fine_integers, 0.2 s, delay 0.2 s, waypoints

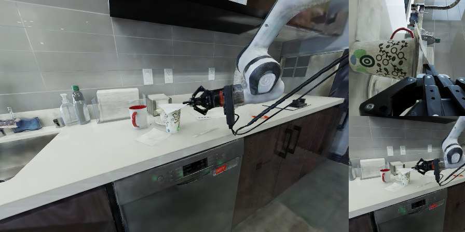R 597 107 139, 54 82 -16, 9 13 99, 2. Camera 131 353 252, 88 -36 -31, -39 -92 -4
59701,10694,13929,6140,20533,17482,167

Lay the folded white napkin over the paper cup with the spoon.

59808,10732,13950,6176,20424,17484,179
